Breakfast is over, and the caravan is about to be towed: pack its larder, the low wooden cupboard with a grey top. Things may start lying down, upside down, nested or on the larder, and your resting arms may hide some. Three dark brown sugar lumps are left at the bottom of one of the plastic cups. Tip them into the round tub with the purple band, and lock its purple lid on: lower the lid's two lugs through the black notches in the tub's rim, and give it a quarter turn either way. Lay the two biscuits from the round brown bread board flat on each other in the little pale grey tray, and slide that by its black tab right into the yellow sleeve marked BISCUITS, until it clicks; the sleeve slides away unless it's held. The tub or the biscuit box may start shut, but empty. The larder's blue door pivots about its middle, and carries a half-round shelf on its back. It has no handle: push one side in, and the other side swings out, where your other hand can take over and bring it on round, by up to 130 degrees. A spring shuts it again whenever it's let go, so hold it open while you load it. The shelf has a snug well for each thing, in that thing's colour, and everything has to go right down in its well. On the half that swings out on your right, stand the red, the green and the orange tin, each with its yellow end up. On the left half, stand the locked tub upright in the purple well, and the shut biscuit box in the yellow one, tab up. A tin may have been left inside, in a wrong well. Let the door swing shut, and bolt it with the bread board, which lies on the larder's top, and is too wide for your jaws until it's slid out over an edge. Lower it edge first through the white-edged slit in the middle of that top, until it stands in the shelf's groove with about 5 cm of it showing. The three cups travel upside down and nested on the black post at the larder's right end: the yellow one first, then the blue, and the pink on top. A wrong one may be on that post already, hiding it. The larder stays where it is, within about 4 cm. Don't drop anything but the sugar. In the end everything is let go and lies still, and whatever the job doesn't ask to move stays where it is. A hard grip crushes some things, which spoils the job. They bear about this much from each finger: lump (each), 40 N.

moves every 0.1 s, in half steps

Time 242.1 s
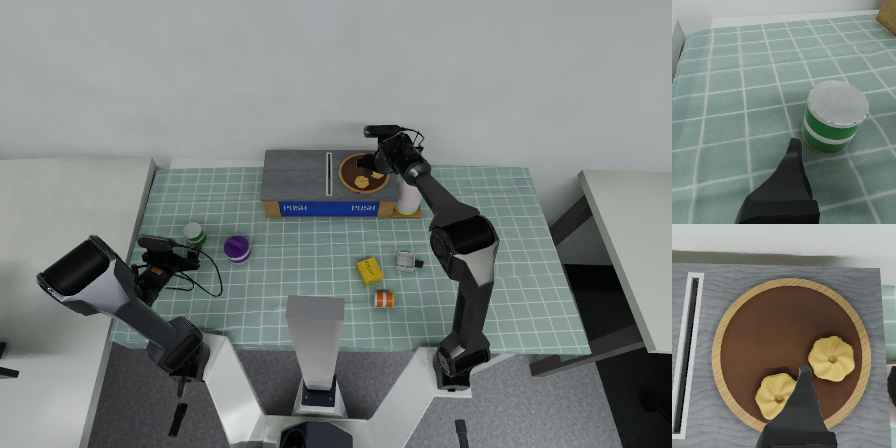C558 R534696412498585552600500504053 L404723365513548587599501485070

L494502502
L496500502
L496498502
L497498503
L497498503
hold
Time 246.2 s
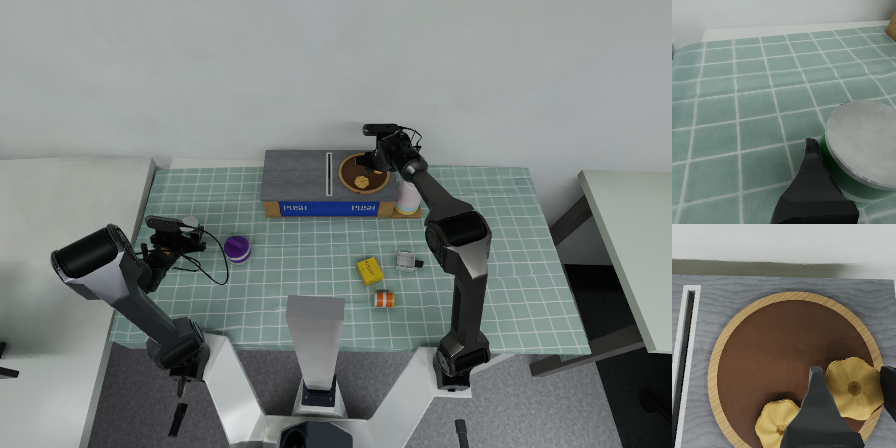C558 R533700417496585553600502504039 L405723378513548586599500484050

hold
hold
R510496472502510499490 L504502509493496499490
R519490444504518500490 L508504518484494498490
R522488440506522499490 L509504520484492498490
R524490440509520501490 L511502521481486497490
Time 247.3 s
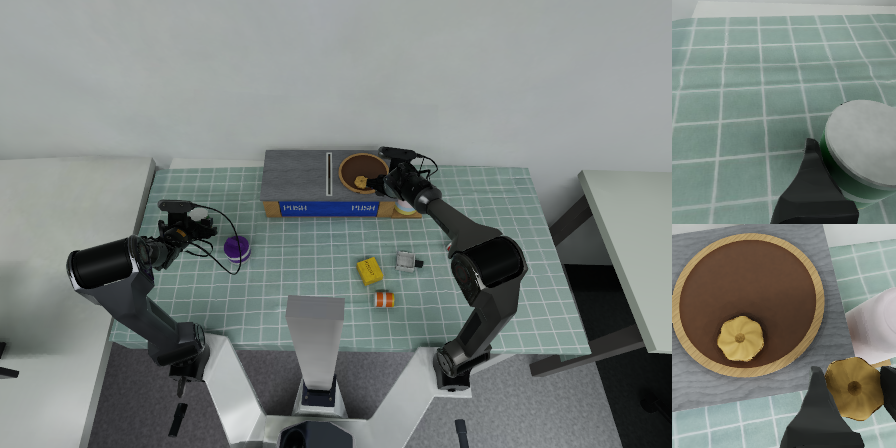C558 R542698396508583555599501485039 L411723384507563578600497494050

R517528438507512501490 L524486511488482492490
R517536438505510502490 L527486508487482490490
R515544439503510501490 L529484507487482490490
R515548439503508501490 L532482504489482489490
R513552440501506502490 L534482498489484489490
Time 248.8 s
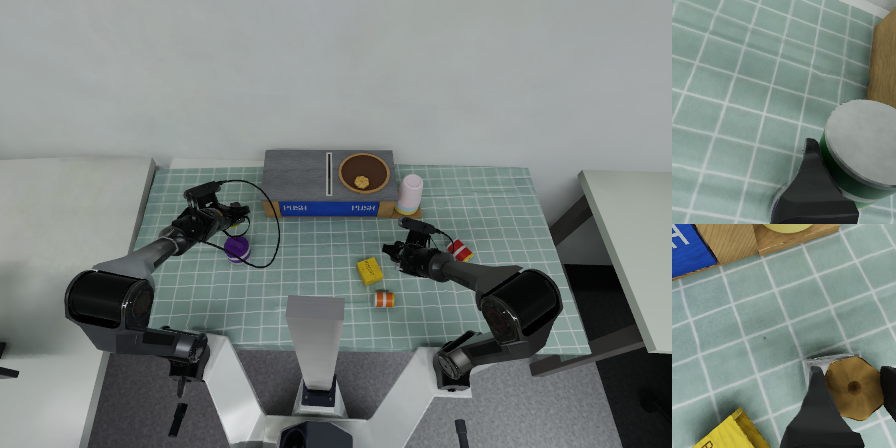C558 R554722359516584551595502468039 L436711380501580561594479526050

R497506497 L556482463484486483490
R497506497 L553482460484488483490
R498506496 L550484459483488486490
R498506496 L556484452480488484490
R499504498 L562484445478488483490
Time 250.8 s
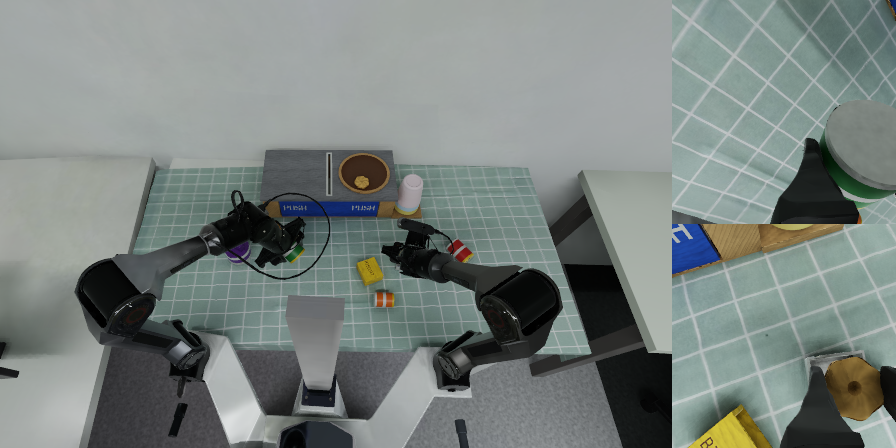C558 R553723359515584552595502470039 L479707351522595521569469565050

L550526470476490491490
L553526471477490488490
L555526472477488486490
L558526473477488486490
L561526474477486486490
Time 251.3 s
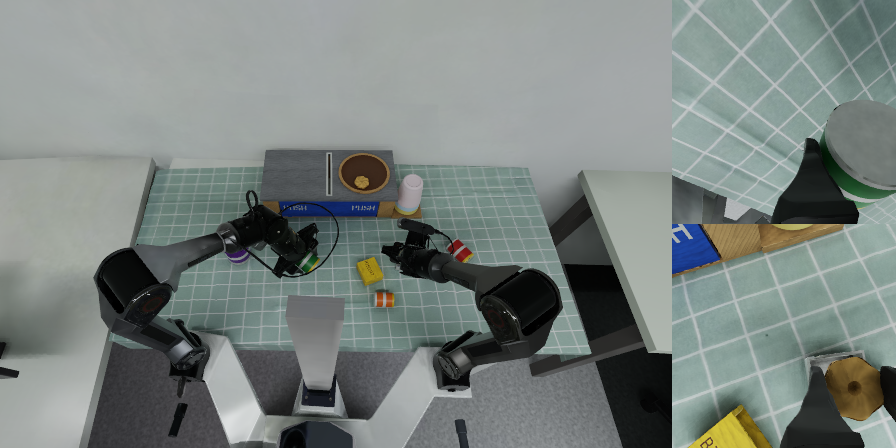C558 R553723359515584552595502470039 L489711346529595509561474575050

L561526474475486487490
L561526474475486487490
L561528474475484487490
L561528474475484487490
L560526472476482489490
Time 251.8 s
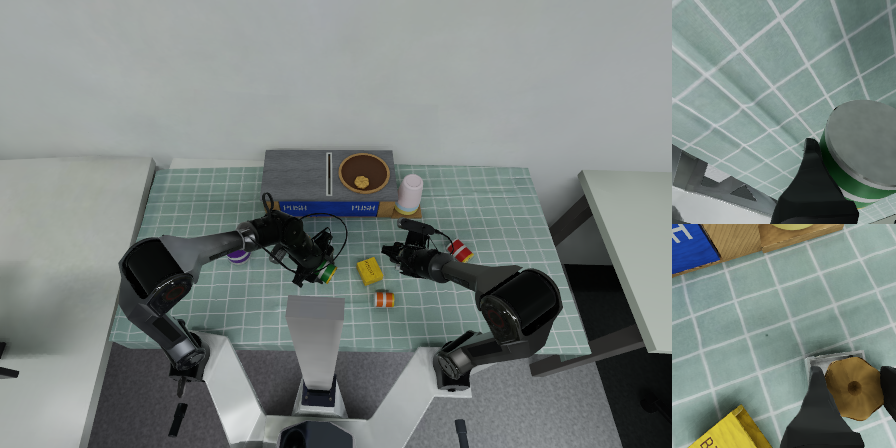C558 R553723359515584552595502470039 L501716341537593497550482585050

L558526473476482489490
L556526474476482489490
L540520483482488493490
L536518482484488494490
L534516483485488496490
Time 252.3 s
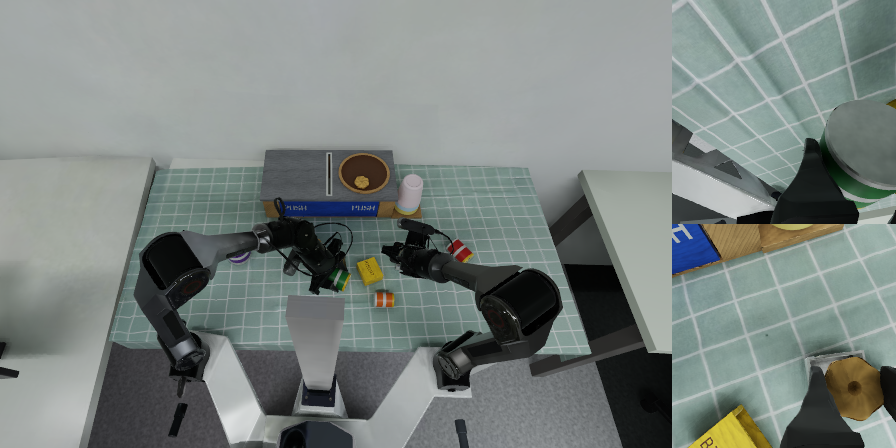C558 R553723359515584552595502470039 L510720337543590490540491591050

L534518483485488496490
L525514487488492497490
L519512490488494497490
L519512490490494498490
L519514490490494498490
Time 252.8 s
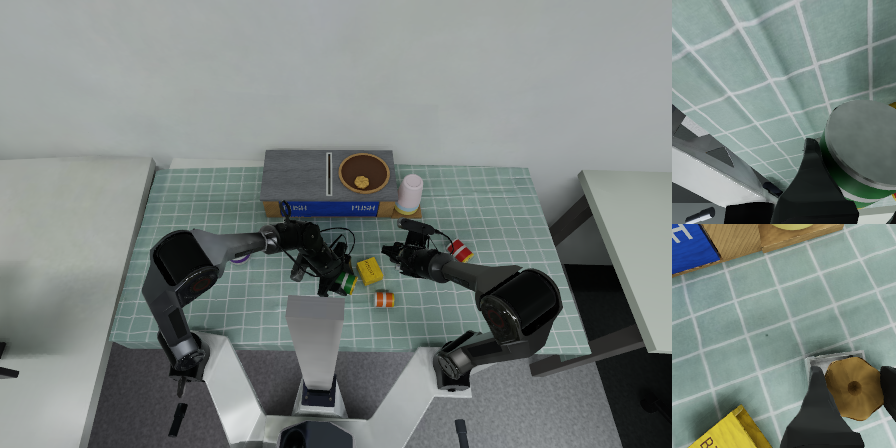C558 R553723359515584552595502470039 L514721335546588487535496594050

L519514488490494498490
L519514488488494498490
L519512488488494498490
L516510491491494499490
L509508492495496498490
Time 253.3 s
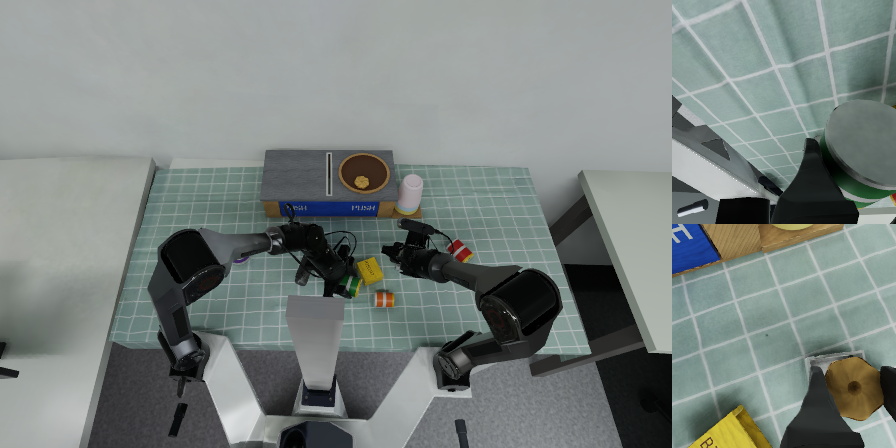C558 R553723359515584552595502470039 L517723334547587484531500595050

L506506493
L504508494
L501508493
L499510492
L499510492
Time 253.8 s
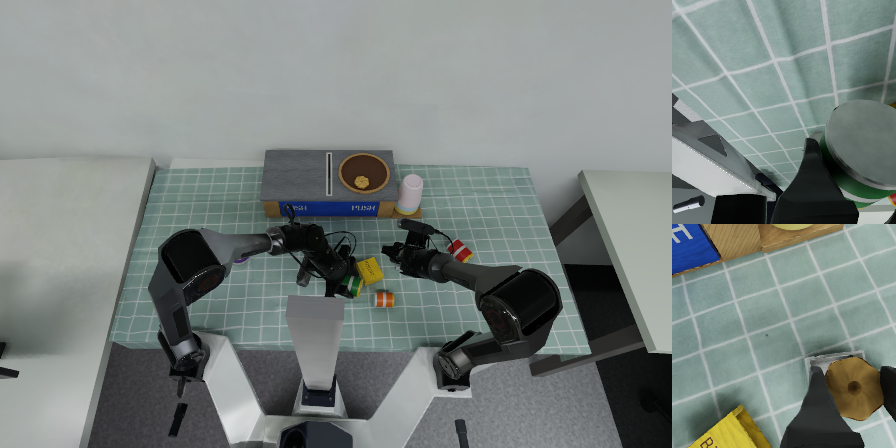C558 R553723359515584552595502470039 L518723334548586484530501595050

L498508494
L499504498
hold
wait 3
R500516500 L500516500499500503490
R500530500 L500532500
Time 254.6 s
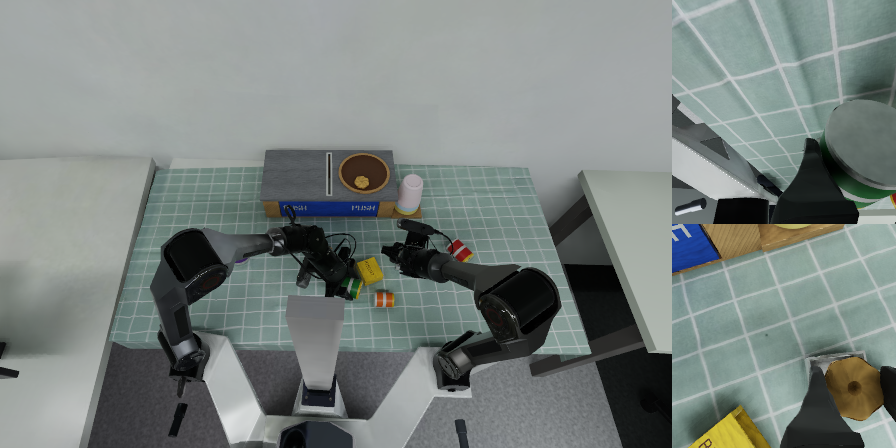C558 R553724359515584551595501470039 L517725333547587483530502595050

R499532498 L500538500
R499524498 L500536500501498502490
R500512500 L502524499
R500506500 L502516499
L500508500
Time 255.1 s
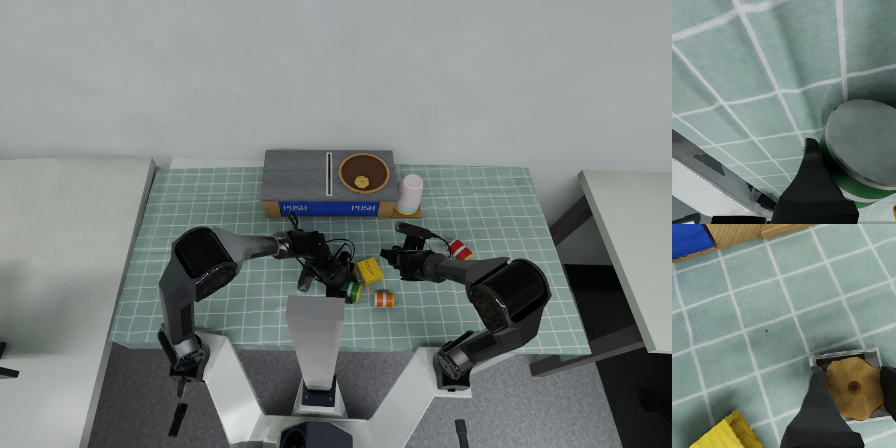C558 R553728359514584552595502470039 L517731333547587484529502596050

hold
R501500497501500502514
R501500497501500502509
R502500499500500500507
R504500498
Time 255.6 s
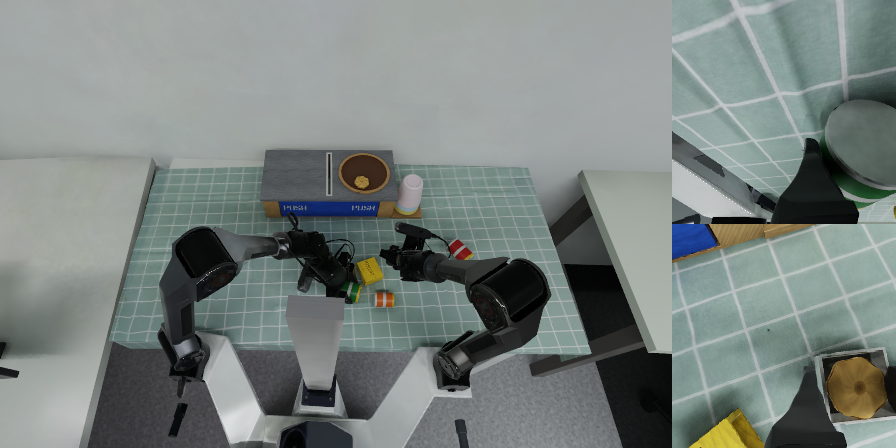C558 R552728359514584552596503471048 L517731333547587484529502596050

hold
hold
R499474509502502499500 L500500500500500500516
R496446521504502498500 L500500500500500500516
R485430541505500496500 L500500500500500500512
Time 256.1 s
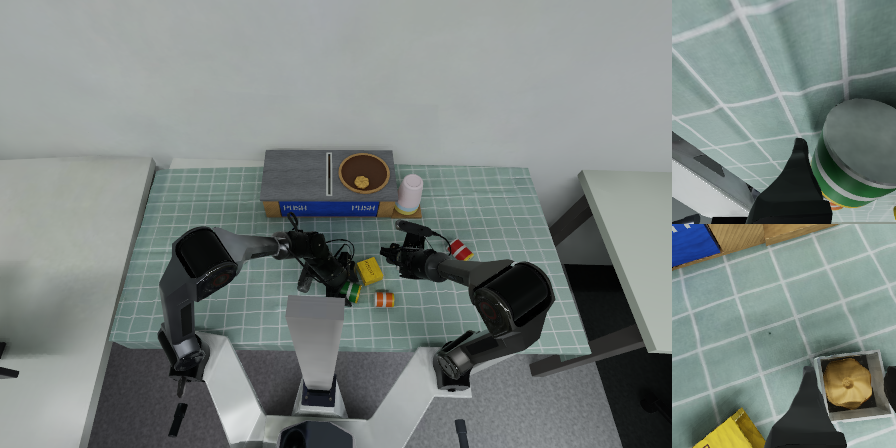C558 R552724360514584552595502470048 L517731333547587484529502596064

R474424557507498495500
R479448544505498496500
R477452543503496497500
R470452548500496496500
R468454548500494496500
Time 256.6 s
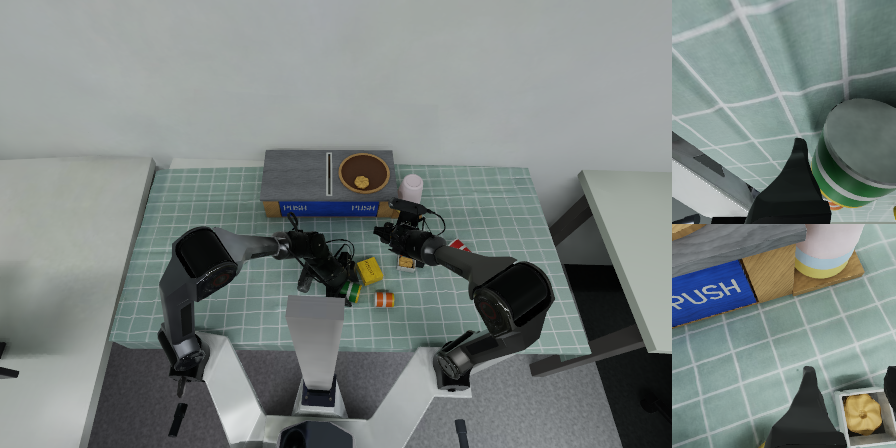C558 R547713370515582555596502471048 L517731333547587484529502596064

R464454552498492496500 L494488502
R460454554498492496500 L486476504
R455452558498490496500 L481466506
R452454562497488499500 L476460506
R451456562496486500500 L472460505
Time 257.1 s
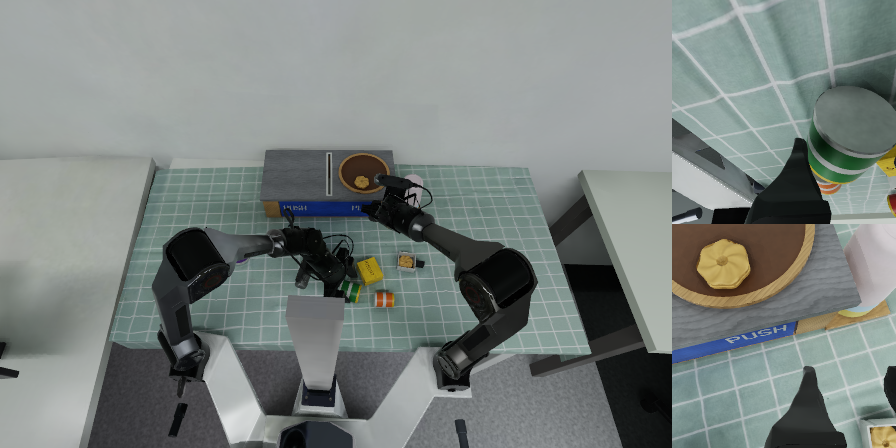C558 R540705380513582555597500476048 L516727334548587486529500596064

R453462559496486500500 L471464504
R454466561496484500500 L478476501
R456470560496484502500 L487486499
R459472557496484502500 L490494498
R473480538499488503500 L492494497
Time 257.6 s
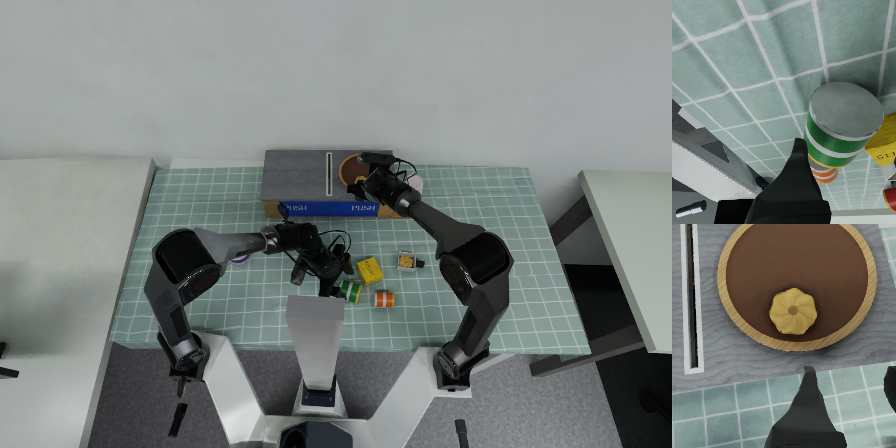C558 R529699393506584553599500488048 L514723335547587485530500596064

R477484534499490503505 L493494499
R479486533499490503505 L493494499
R478486535501490502500 L495496498
R481486532501490502500 L497498499
R485488526501492502500
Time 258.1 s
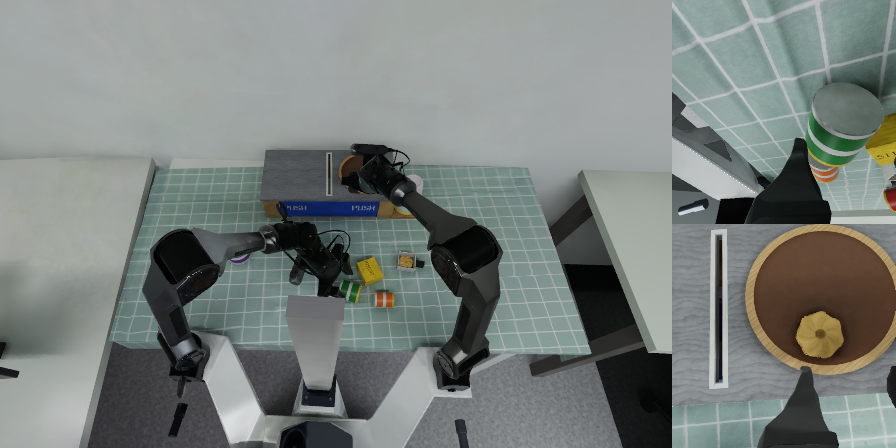C558 R525698399502585553600501495052 L513722335547587484530501595064

R488486523501494502500
R489486520501494502500
R489486520501494502500
R489488520501494502500
R491488519
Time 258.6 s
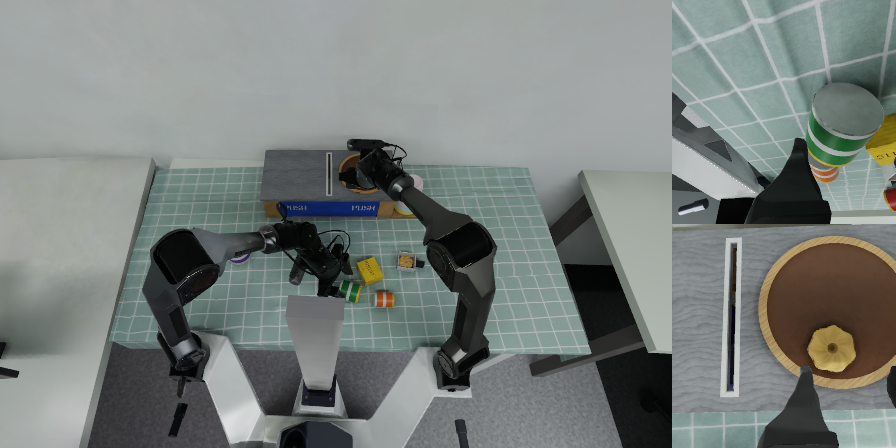C558 R523698402499585552600502498052 L513722335547587484530501596064

R493490514
R496490511
R499490507
R499490507
R499490507
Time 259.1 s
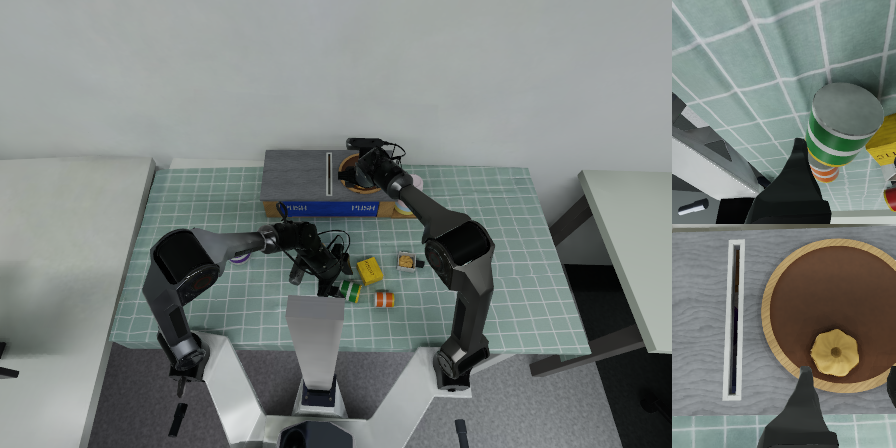C558 R522698402499586552600502499052 L513722335547587484530501596064

R499490507
R498492505
R499496503
hold
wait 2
R500518511
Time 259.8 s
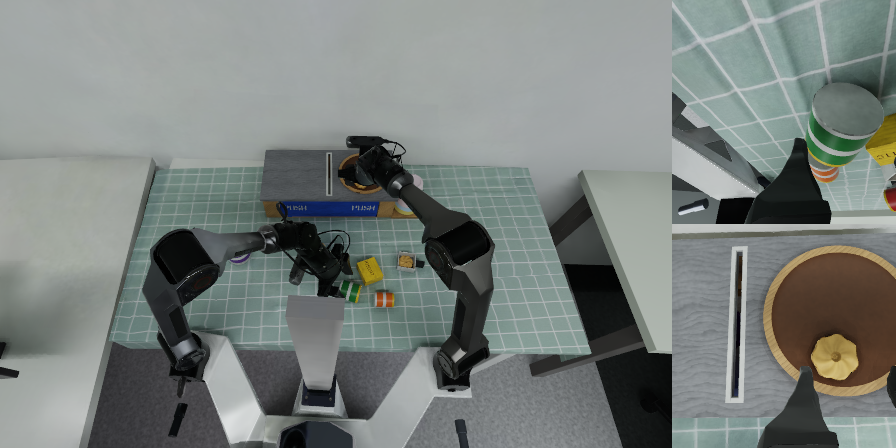C558 R522697403499585552600502499052 L513722335547587484530501596064

R499534522
R498544531
R495544535
R495530528505498502500
R493516520507498501500
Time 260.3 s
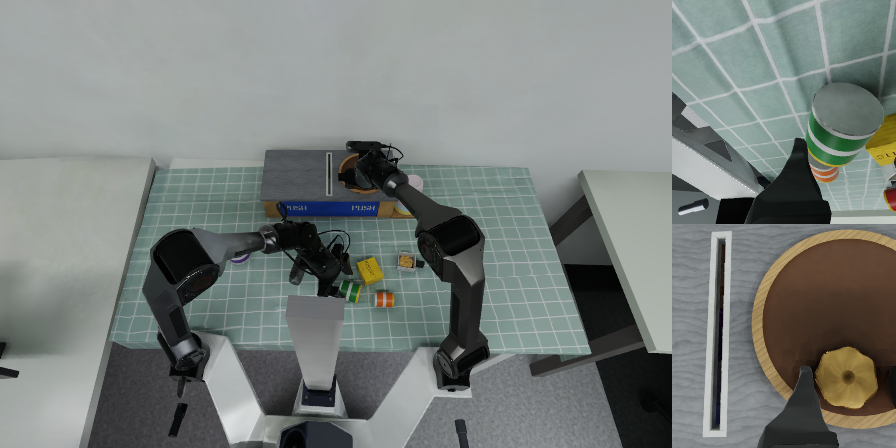C558 R523705407499586551600502499052 L513722335547587484530501596064

R495504513507498501500
R498504510
R498504505
R500504504
R500504504502500499460
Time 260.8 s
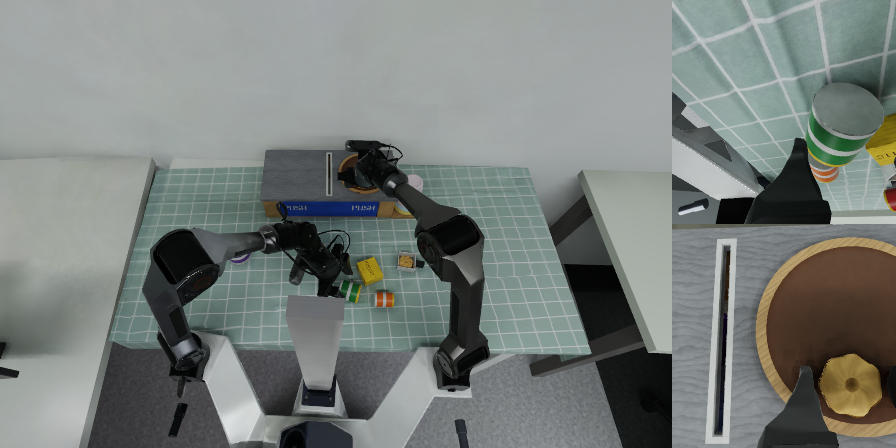C558 R522705408499585552600502499046 L513722335547587484530501596064

R500504504502498499460
R499504503502500499462
R498504501500500500462
R499504498500500500462
R503482492
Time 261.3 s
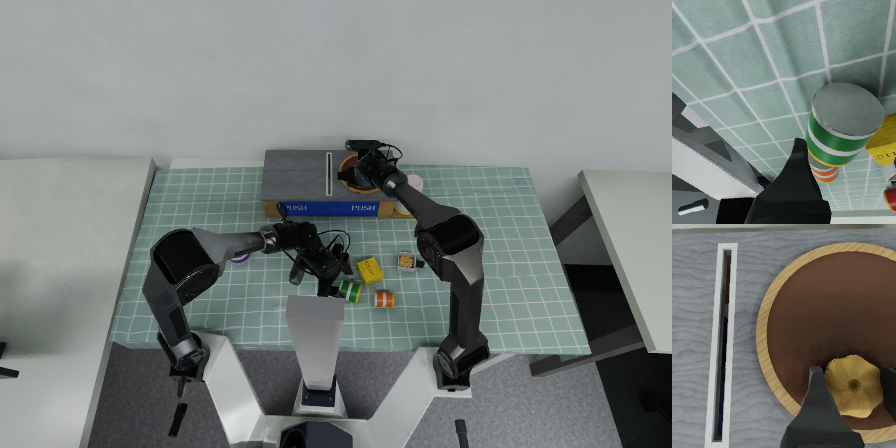C558 R522705409498585553600502500039 L513722335547587484530501596064

R505460487497502499490
R521454463497510499490
R537448443497520499490
R538450440498522501490
R542474434499524498490
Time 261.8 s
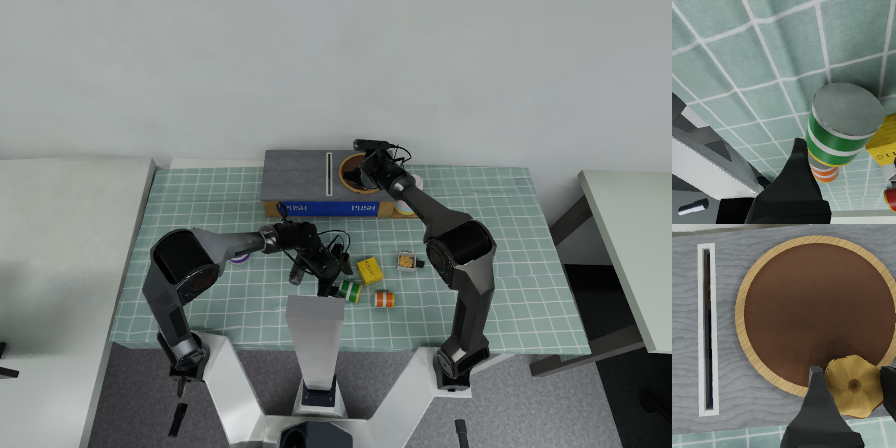C558 R528700402504586552600501490039 L513722335547587484530501596064

R546496430499524498490
R545506433499524498490
R542512436502522499490
R539514438504520500490
R537516439505518502490
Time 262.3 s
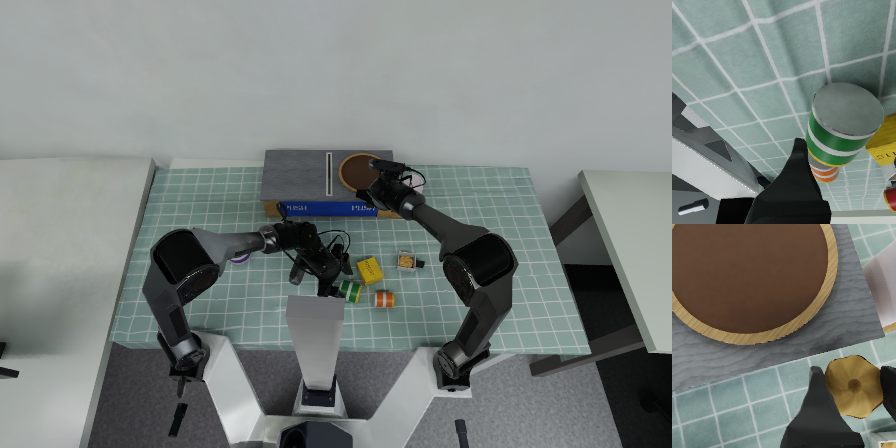C558 R538704387515586548597498474039 L513722335547587484530501596064

R535520439505516502490
R535524439505514502490
R535526439505514502490
R535530439506514504490
R532532438506512504490
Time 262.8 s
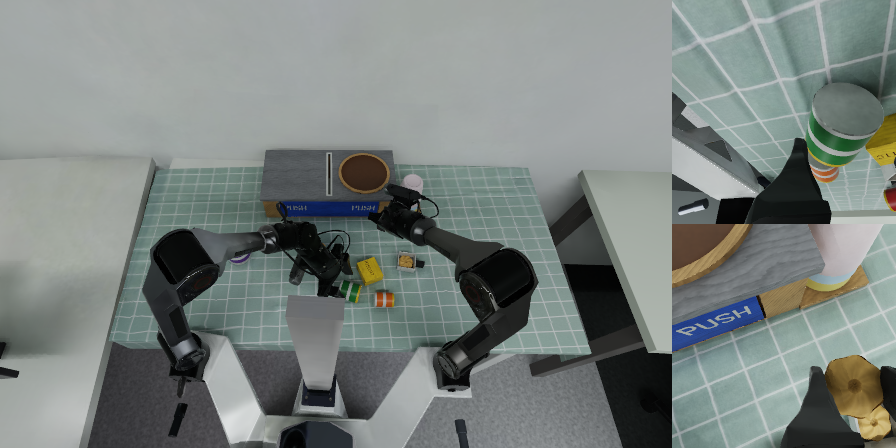C558 R546713374520586547593499464039 L513722335547587484530501596064

R529530442506510504490
R520516461505508502490
R514512468505506502490
R512510471
R512512471
